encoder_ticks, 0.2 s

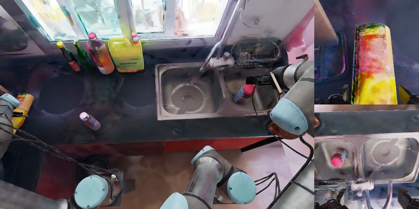R joints 45 -126 111 -94 -70 -41, 373 -360 412, 46 2 -89, 1 100 3, 87. L joints 139 -57 95 -139 -107 -124, 407 859 55, 34 -5 -94, -14 -99 0, 87. Camera 38 22 987, 40 1 -92, -2 -100 -2
2561,615,3310,977,1246,1585,87,3635,1399,3127,467,833,637,87

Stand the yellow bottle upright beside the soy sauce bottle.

2561,615,3310,977,1246,1585,87,3627,1426,3132,435,835,629,88
